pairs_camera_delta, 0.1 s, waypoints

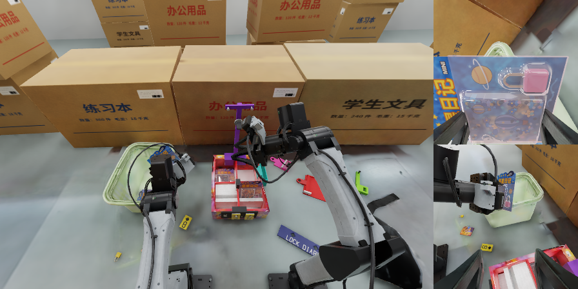R 64 21 572, -87 17 46, 25 -66 71, 51. L -184 89 688, -22 -24 94, 57 75 33, 67. Camera 822, -2 -68 -73

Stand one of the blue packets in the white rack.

R: position x=-4 y=-2 z=-3 rotation rx=+0.9 ry=-2.2 rz=-0.1 grip=-1 | L: position x=+25 y=-22 z=-12 rotation rx=+8.7 ry=-2.6 rz=+11.8 grip=-11
